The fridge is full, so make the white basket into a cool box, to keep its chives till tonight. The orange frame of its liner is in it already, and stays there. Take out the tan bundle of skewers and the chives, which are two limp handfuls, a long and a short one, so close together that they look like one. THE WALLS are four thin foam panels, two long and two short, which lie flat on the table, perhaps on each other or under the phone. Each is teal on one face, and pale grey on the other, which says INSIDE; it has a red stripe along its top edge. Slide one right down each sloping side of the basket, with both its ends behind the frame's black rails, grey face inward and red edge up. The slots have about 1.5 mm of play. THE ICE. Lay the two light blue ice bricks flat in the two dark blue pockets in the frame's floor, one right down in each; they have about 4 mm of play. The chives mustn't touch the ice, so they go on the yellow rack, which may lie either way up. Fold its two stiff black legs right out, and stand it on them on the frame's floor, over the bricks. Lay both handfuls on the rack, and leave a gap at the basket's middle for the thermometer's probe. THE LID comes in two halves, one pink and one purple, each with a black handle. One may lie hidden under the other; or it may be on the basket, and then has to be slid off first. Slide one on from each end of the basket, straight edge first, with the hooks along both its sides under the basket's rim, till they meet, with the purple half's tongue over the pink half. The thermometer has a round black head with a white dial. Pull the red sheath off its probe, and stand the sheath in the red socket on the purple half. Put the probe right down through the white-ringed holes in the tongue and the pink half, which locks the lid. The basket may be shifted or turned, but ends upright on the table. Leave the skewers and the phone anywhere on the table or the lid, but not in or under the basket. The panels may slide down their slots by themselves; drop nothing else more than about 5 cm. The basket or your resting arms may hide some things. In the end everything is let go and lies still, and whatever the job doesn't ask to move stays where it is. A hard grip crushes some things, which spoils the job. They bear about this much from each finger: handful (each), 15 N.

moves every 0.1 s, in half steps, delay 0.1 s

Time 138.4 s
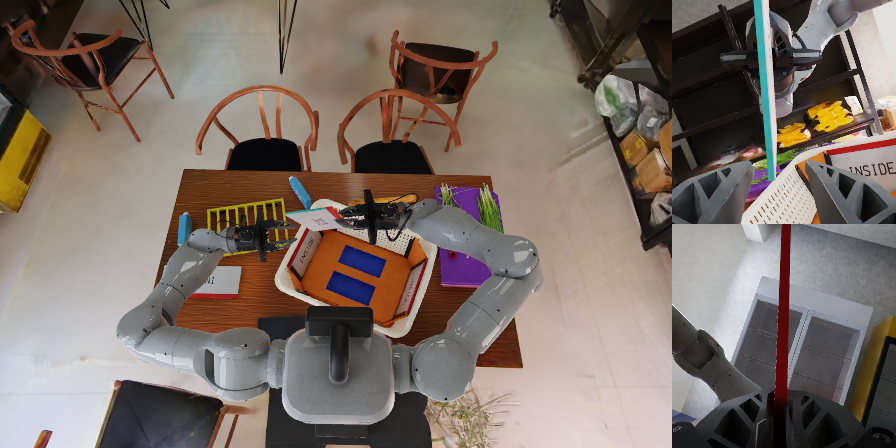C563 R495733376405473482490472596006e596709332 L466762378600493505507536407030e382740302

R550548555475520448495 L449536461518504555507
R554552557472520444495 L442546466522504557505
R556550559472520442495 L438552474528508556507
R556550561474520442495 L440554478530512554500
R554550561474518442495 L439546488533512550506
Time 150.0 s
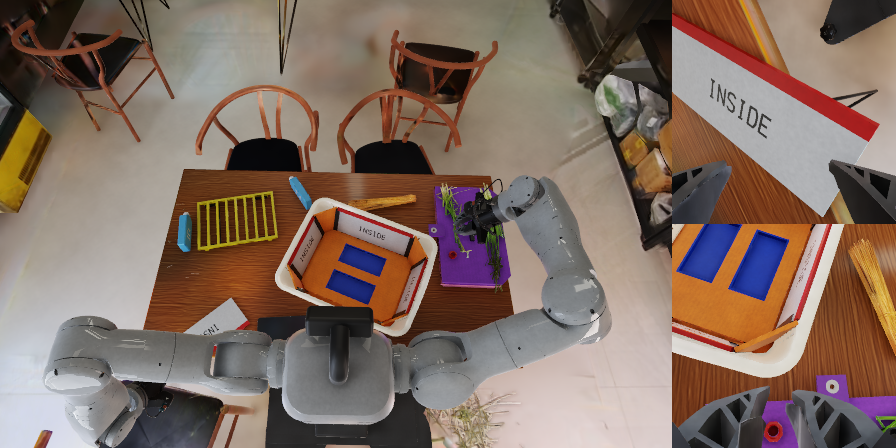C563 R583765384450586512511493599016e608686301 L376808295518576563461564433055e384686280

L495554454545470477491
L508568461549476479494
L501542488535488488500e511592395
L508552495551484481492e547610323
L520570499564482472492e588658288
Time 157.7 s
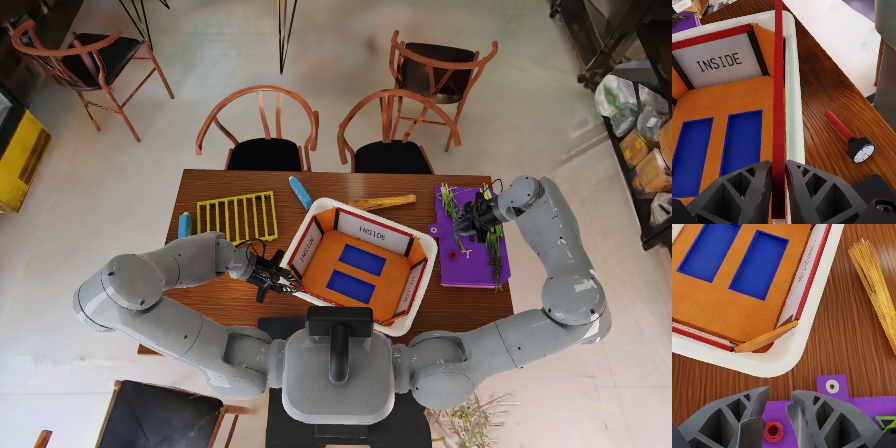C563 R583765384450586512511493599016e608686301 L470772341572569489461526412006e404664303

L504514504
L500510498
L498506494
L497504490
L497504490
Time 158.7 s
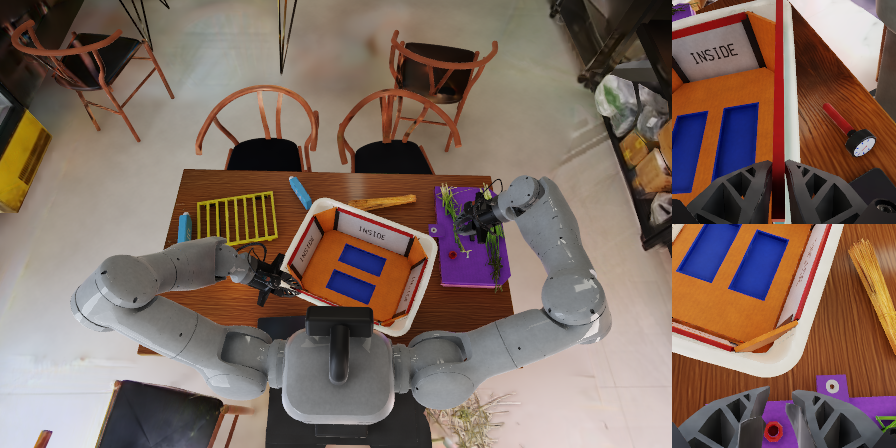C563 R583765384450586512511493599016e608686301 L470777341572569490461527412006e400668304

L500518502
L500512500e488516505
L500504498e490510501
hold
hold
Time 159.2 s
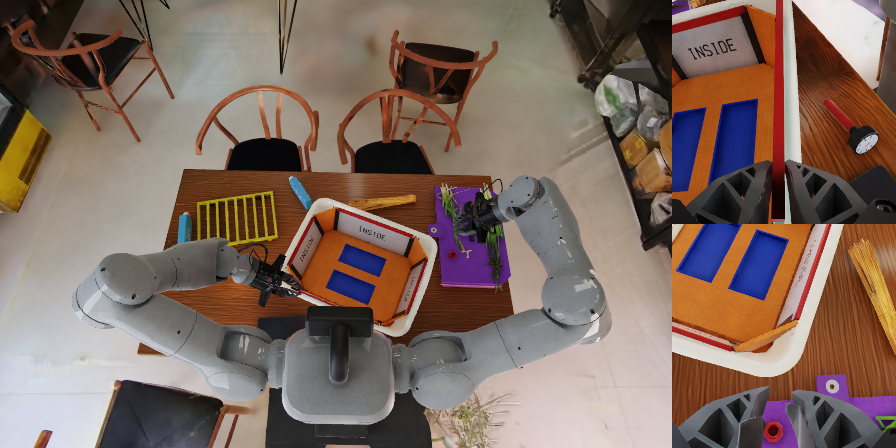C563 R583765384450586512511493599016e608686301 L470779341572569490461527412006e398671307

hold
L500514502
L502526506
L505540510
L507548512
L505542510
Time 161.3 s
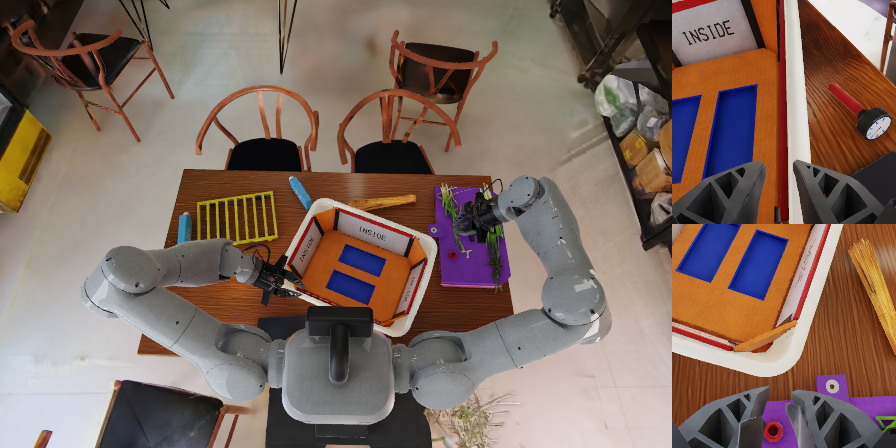C563 R583765384450586512511493599016e608686301 L469786345572568490462527412016e394679312

L475436554517466477500
L485456573524456464500e439552424
L491480579523452456507e430590444
L497492584523450456507
L497508584513448459507
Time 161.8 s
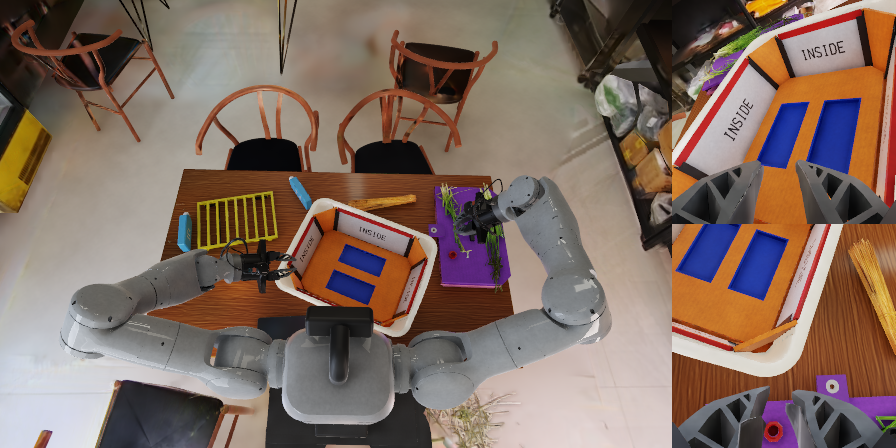C563 R583765384450586512511493599016e608686301 L465774363585543529505549413020e384688295

L500516586505446460500
L500518590496442466505
L500516592488440471500
L502510592486442471505
L502508592484440471500
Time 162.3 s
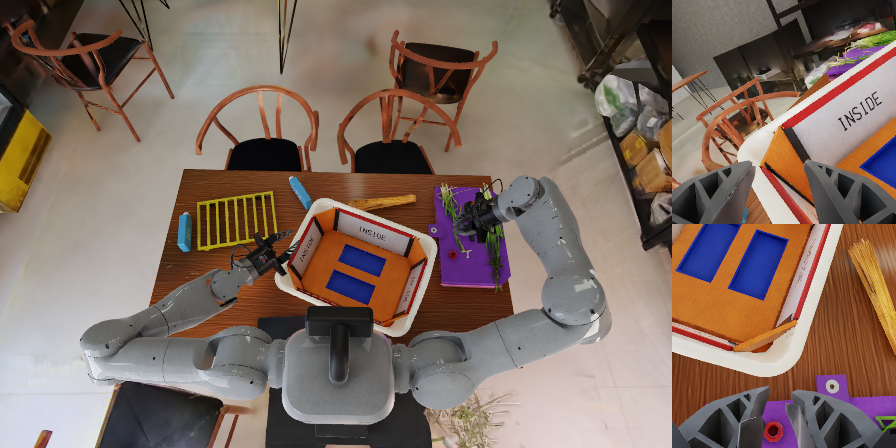C563 R583765384450586512511493599016e608686301 L464779387567521572562539431029e378725289

L497504602482440473506
L499504606480442473500
L494512617476442477506
L494518621473446482500e634632582
L498526624469448484506e655606602
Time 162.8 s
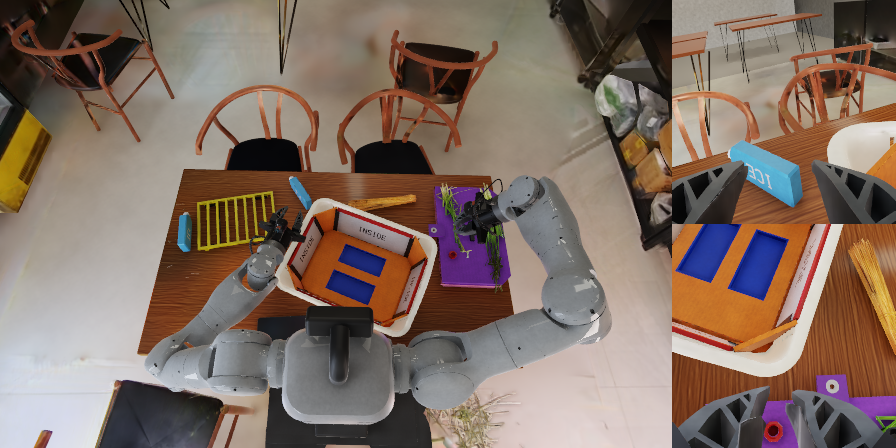C563 R583765384450586512511493599016e608686301 L460784415523530592595512472038e397766292

L502536622465448484500
L511538608463450486505
L516540593461450486500
L520534565457452485505
L521528543453452483500
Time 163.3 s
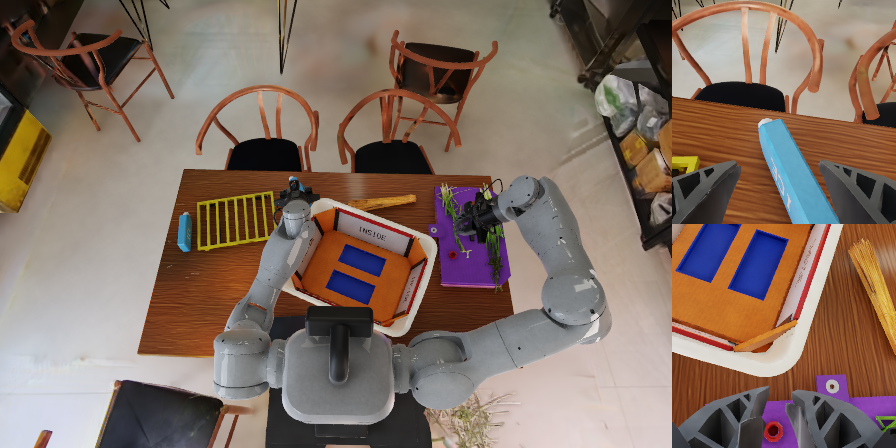C563 R583765384450586512511493599016e608686301 L460796441486561578598499519046e438777320

L519514521455458483506
L520506505457464483500
L512500501469476488500
L512496501481486491500
L502500500492492497500
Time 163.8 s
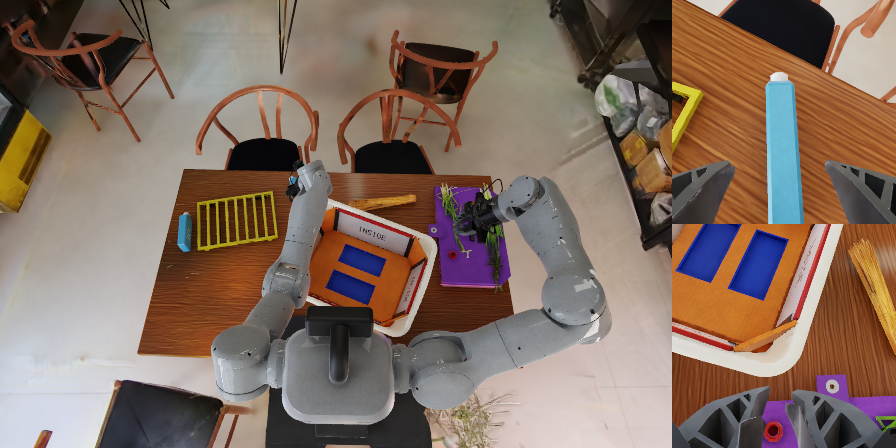C563 R583765384450586512511493599016e608686301 L464800444474585545587500550053e462760339

L504498500
hold
hold
hold
hold
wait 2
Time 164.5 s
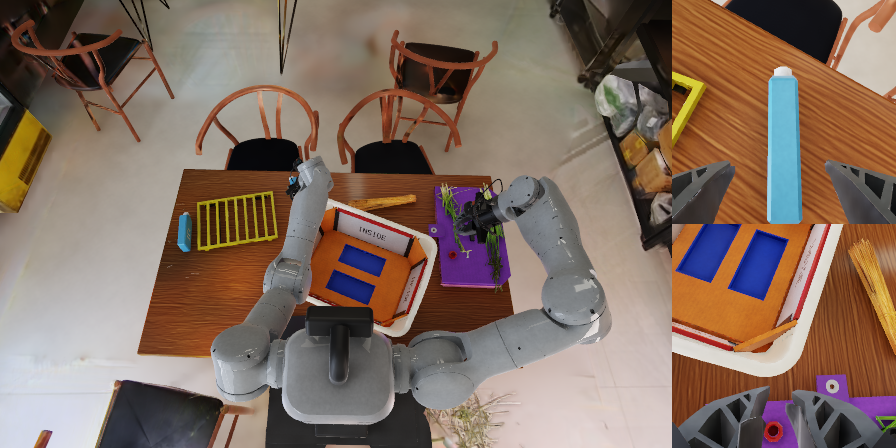C563 R583765384450586512511493599016e608686301 L464800444474587543586500552053e463757341

hold
L500512502
L498524506
L495548510
L491564515
L487558513498498502495
L485544515498498502495
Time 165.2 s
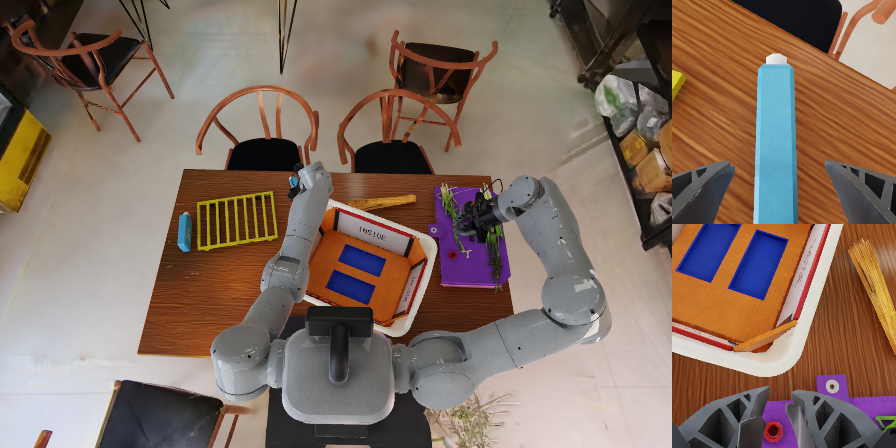C563 R583765384450586512511493599016e608686301 L464810446475587543586499552052e461756342

L487530517500500502494
L487524511
L492512507500500500467
L496502502500500500468
L496498502500500500482
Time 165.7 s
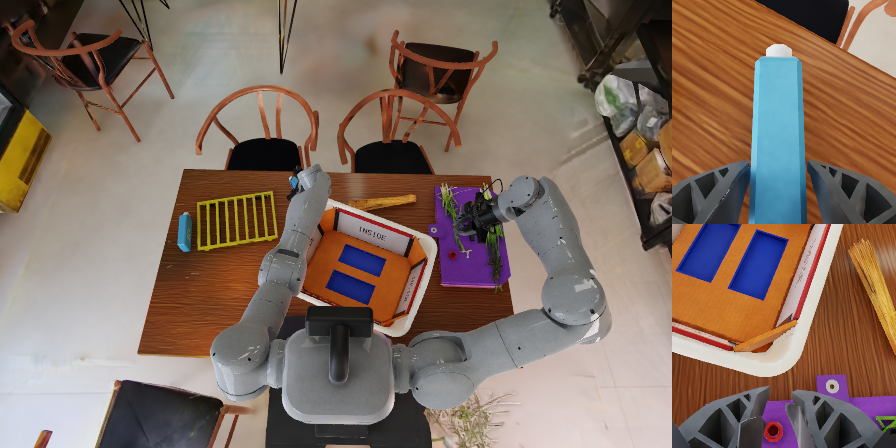C563 R583765384450586512511493599016e608686301 L462816449474587543585500552029e460752345

L498500502500500500488
L498500502500500500488
L498500502500500500488
hold
hold
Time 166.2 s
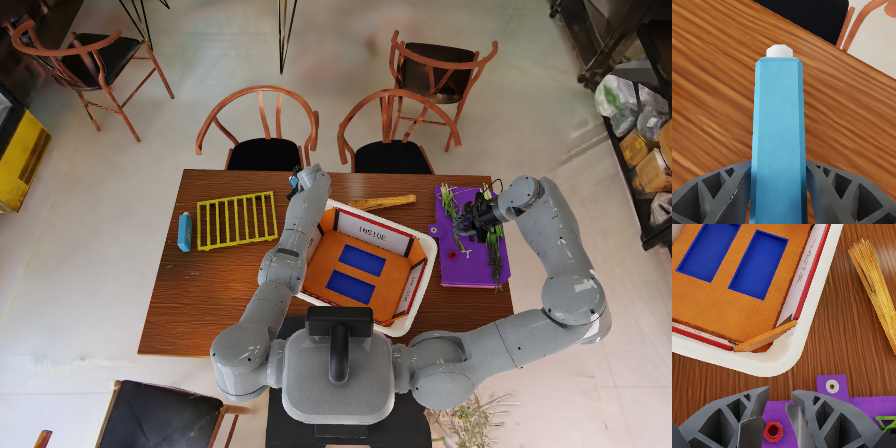C563 R583765384450586512511493599016e608686301 L462816449474587542585500552026e460752345

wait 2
L500484496
L500470494
L504432496508500499490
L506402496514500501490
L533394512540502497490
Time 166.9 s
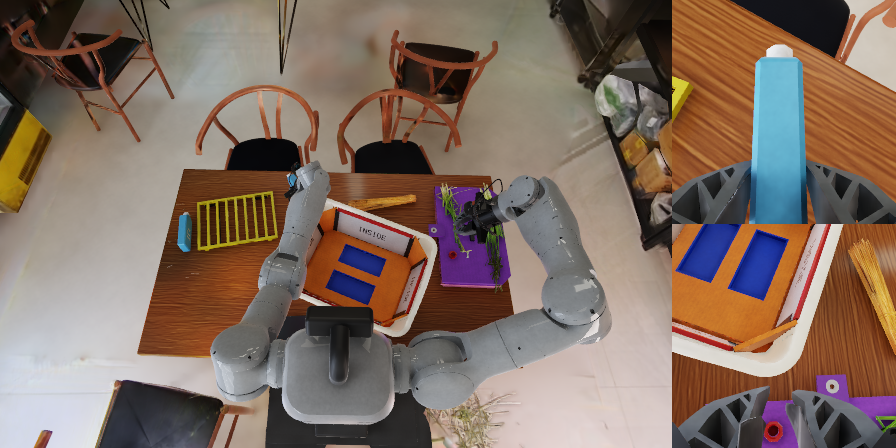C563 R583765384450586512511493599016e608686301 L461807447473586544585500552026e460757342

L556400524562504494490
L582418503564512492490
L599426484560518492490
R486496505498504502500 L610436463551522489490
R473492512496508504500 L611444449545522487490
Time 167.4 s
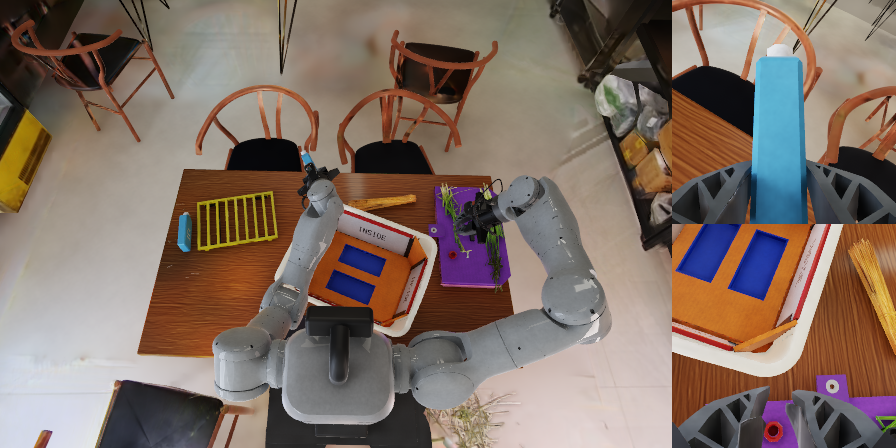C563 R582765384450586512512493599016e608685302 L479784449484554582588470537026e459773327

R439482524491516513515 L606448437539522483490e505546422
R412474534485526519515 L606454429535524484490e507540423
R394472541483530521520 L597456420531522480490
R387470543481532521513 L593454414529522480490
R385470544481532523519 L582454408529522478490
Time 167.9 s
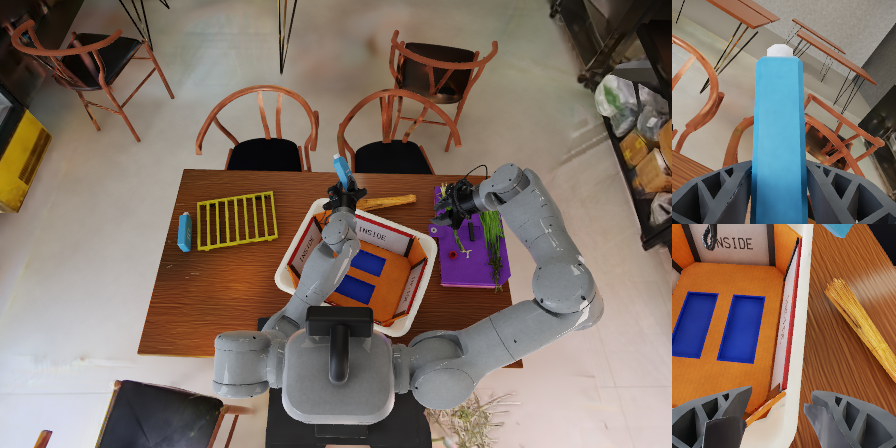C563 R563758393440579516535508593039e604683308 L505771432507524597586449506026e458784308

R385470544481530523514e482506537 L580456403527522476490
R392474539481528521523e484510535 L566462402523518476490e495518422
R396472537485528521517 L558466404521518477490e497514424
R425482525489518515516 L540480431513512483490
R453492511493508508509 L523488456507506492490
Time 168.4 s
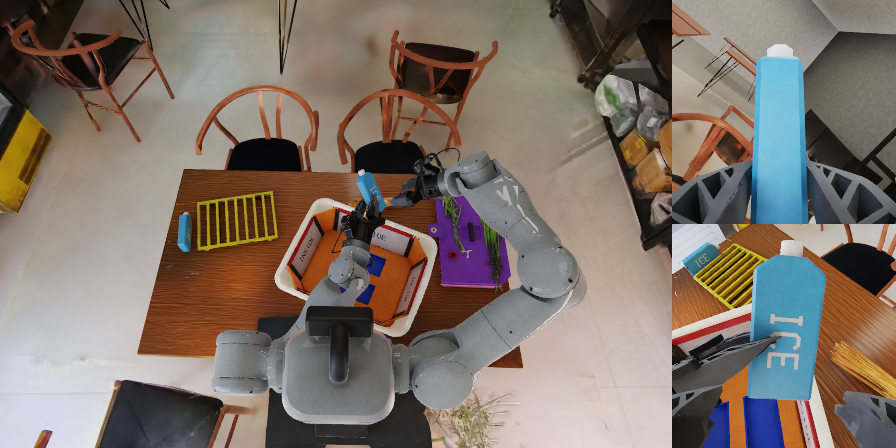C563 R536750404431568523556530577073e600684316 L522761409526499596573434480026e455788291

R480498507496506502500 L509488479504504496490
R492500501 L504492494
R496500498 L500494500
L498494500
L498494500
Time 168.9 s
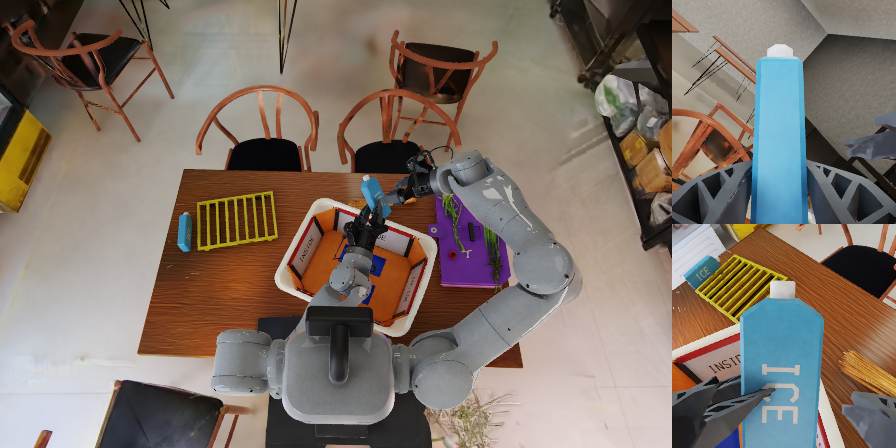C563 R533750405430567524558533575079e598683318 L525760405529497596571433477026e455789288

L500494500
hold
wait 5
R490508505
R480516507
R469530510
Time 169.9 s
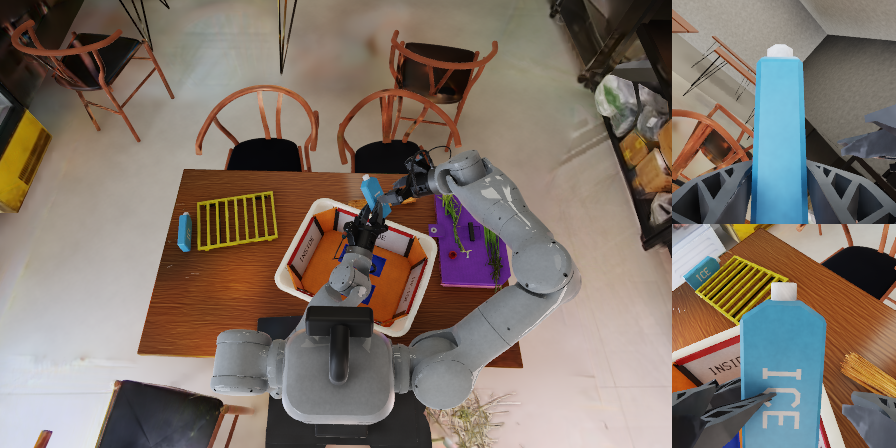C563 R531750406430567524558533575079e597684319 L525759405529496596570433476026e455789288

R461540513500498502500
R467536510
R478530507
R490514505500502500472
R498506500500500500472
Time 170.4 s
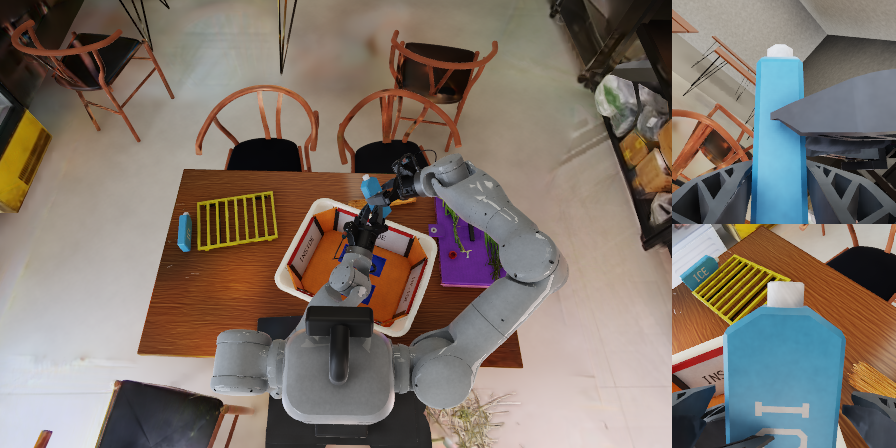C563 R523757408429567524557533575073e594685324 L525759405529496596570433476026e455789288

R500502498500500500484
R500500498500500500491
R500502498500500500491
R500502498498500500491
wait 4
L498502500500498500514
L498502500500498500514
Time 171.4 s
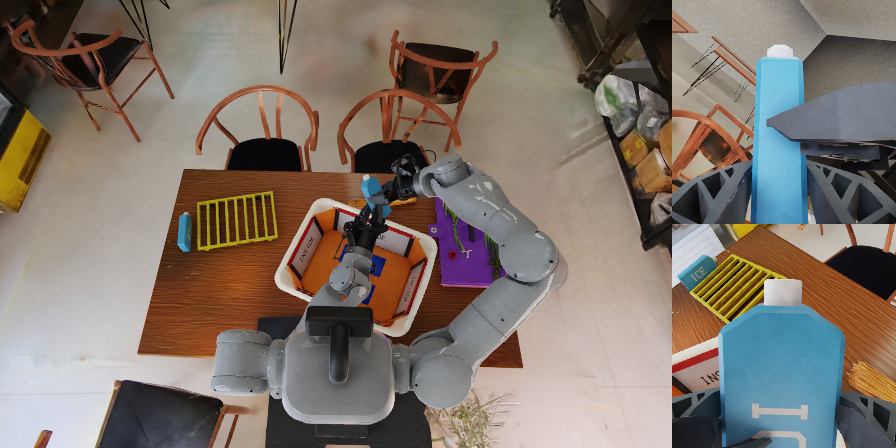C563 R523757408430567524557533575060e594685324 L525759405529496596570433476027e455789288

L500504500500500500510
R500498504 L500504500
R500498504 L500504500
L500504500
hold
L495500488496504500500
L488498477492508503500
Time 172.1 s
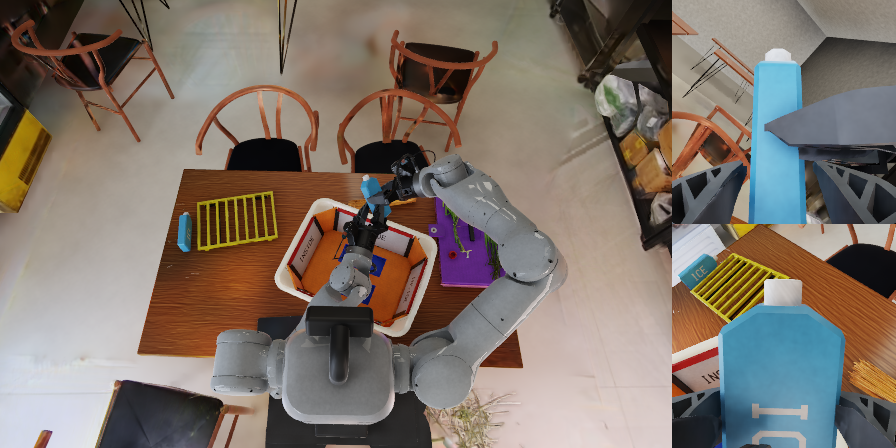C563 R523758408430567524557534575060e594686324 L524759405529496596570433476039e454789287

L475490458486512505500
L468486442482518505500
L471482450486514503500
L476486465490508503500
L489492483496504502500
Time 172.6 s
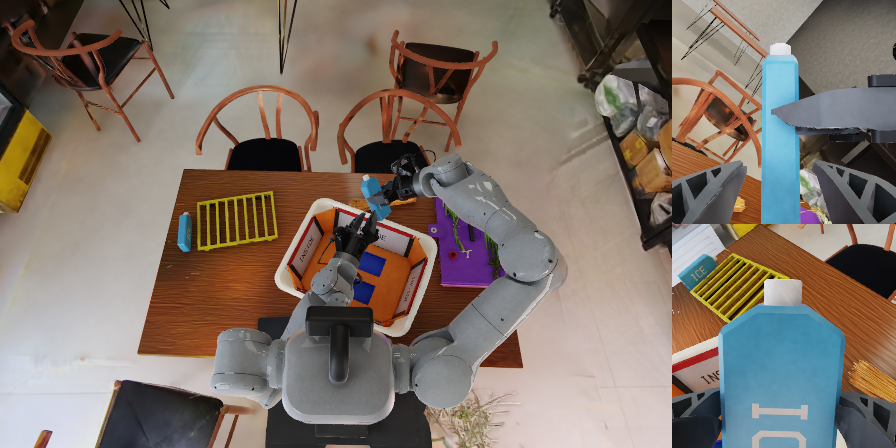C563 R523757408430567524557533575060e594686324 L520758394540510591570433476039e448789282

L494494496
Le507500492
Le507500492
hold
hold
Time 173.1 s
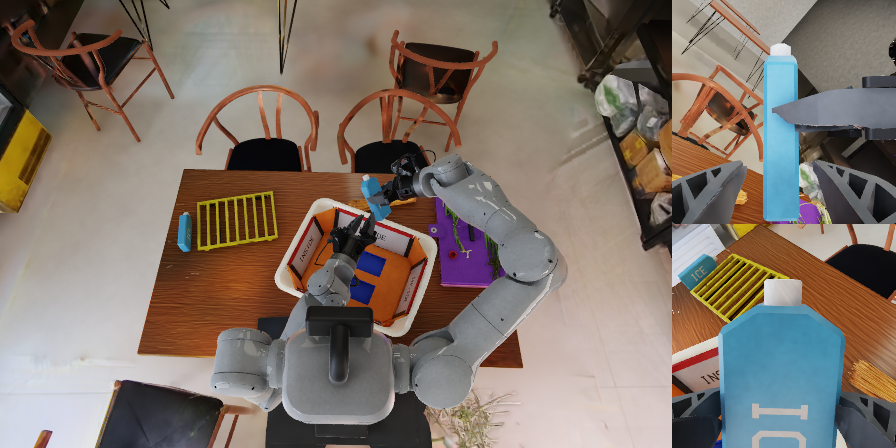C563 R523757408430567524557533575060e593685325 L519758393541511590570433476039e447789280

hold
R497510492500496494490 L486504501
R495522484499494486490 L470508502498500504500
R490550463496486466490 L434520504493496510500
R485570447493478452490 L404526506493494512500
R478580435492474444490 L382530510493494514505
